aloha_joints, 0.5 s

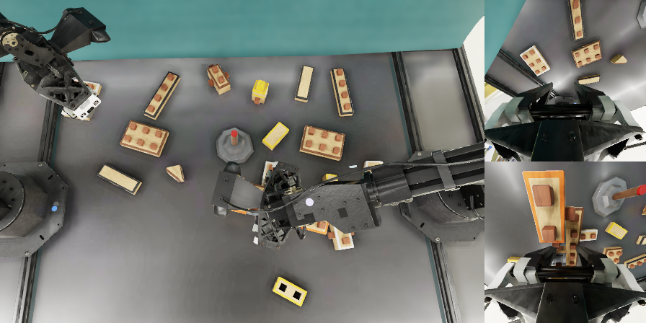R joints 8 12 20 -14 55 32, -14 -73 65, 19 10 -98, 95 -28 16, 45. L joints 47 -19 37 1 71 -2, 182 297 146, 2 -1 -100, -65 -76 -1, 50. Camera -120 -7 704, 29 -2 -96, -3 -100 1
[0.821, -0.328, 0.646, 0.009, 1.231, -0.037, 0.82, 0.142, 0.209, 0.342, -0.249, 0.962, 0.561, 0.74]

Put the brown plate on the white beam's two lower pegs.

[0.821, -0.328, 0.646, 0.009, 1.231, -0.037, 0.82, 0.142, 0.219, 0.354, -0.253, 0.939, 0.566, 0.00]
